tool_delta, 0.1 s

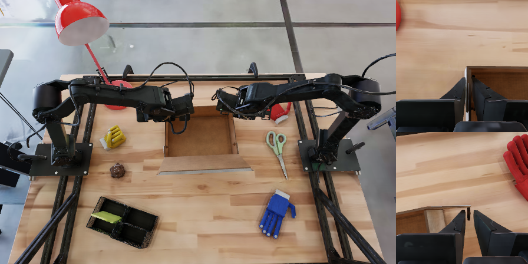R 183 762 423, 9 89 45, 99 -2 -15, 10. L -116 761 410, -4 89 45, 100 2 5, 5. Camera 834, 1 92 40, 100 -1 0

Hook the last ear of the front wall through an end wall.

R503499495500500501500 L500500500500500500495
